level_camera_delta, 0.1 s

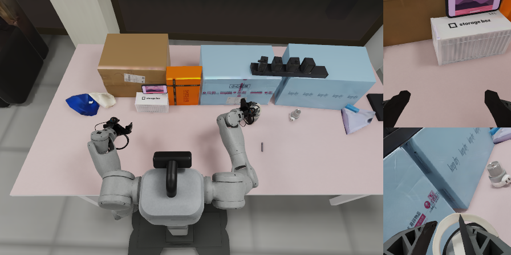R 412 1082 747, 78 29 56, 35 55 -76, 29. L -360 1115 645, 20 60 78, 97 0 -25, 82. Camera 1276, 2 88 48, 100 -2 0

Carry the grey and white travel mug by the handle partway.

R500496500511507516499
